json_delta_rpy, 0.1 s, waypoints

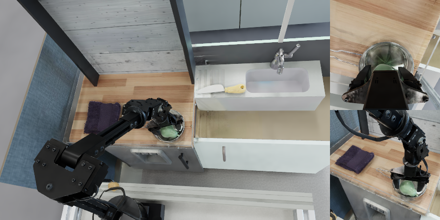R 239 -82 8, 1 0 -100, 28 -96 1, 52. Camera -4 -249 703, 39 23 -89, 9 -97 -22

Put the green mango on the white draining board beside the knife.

{"arm": {"position": {"x": -1.5, "y": -0.1, "z": -3.4}, "rotation": {"roll": 0.1, "pitch": 0.3, "yaw": 0.2}, "grip": 0.81}}
